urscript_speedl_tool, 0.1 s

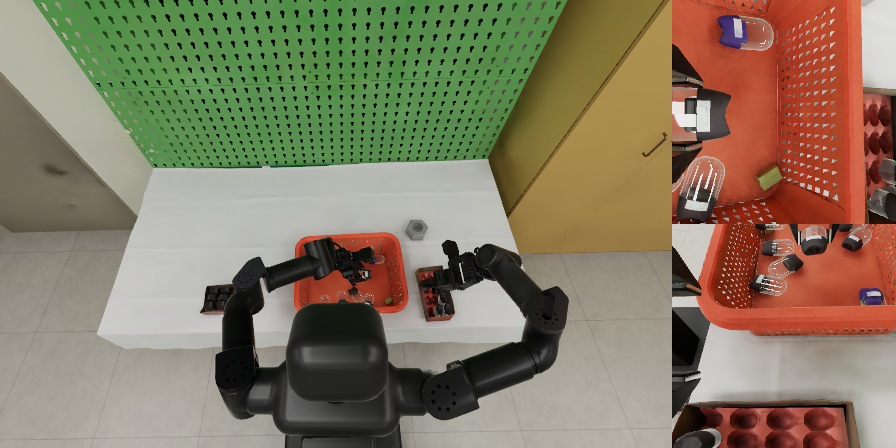R 306 1210 459, -47 88 -1, 88 47 2, 54. L 75 1301 559, 53 85 2, 3 0 -100, 40. Camera 1403, -2 85 53, 100 2 0

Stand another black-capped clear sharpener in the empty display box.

speedl(in_tool([0.044, -0.093, 0.018, 0.70, 0.00, 0.02]), a=5) # right
rq_move(122) # right
speedl(in_tool([0.083, 0.050, -0.017, 0.01, 0.27, -0.03]), a=5) # left
rq_move(255) # left
